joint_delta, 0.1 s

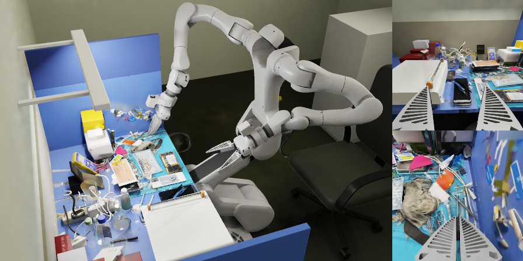R joints 35 -52 -157 -128 136 7 -44, 507 -241 17, 46 -3 -89, -5 -100 1, 4. L joints 163 32 -19 -164 -34 16 27, 360 261 162, 92 0 -39, -1 -100 -1, 119. Camera 888 1482 1228, -28 -77 -56, -94 34 0

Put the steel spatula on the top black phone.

R510484483468485520482496
